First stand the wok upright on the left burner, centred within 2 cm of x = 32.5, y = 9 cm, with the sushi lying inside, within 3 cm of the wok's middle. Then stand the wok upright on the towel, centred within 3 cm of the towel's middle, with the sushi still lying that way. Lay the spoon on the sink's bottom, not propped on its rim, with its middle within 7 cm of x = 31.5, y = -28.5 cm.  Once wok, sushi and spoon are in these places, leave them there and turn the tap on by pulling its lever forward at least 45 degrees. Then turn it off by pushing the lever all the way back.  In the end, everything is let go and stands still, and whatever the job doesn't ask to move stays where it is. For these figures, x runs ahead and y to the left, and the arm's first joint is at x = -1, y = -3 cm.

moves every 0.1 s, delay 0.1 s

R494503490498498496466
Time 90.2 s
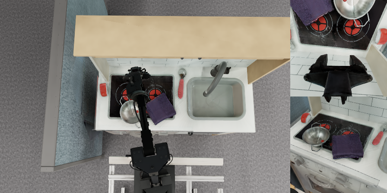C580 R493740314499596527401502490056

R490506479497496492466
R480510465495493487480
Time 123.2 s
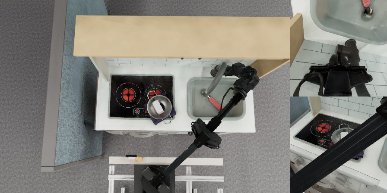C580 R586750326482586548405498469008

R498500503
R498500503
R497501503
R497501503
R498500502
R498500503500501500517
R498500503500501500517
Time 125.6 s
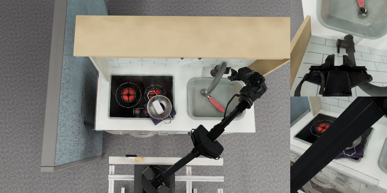C580 R588739319483582555404500472023

hold
hold
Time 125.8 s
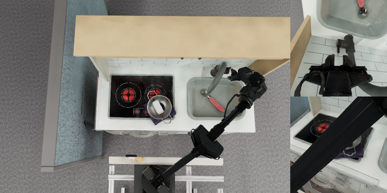C580 R588739319483582555404500471023

hold
hold
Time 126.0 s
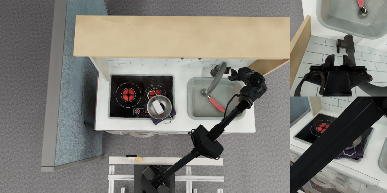C580 R588739319483582555404500471023

hold
hold
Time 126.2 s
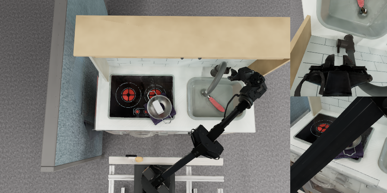C580 R588739319483582555404500471023

hold
hold
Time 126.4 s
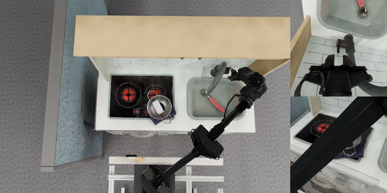C580 R588739319483582555404500471023

hold
hold
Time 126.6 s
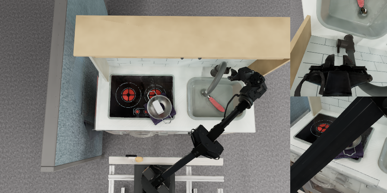C580 R588739319483582555404500471023

done
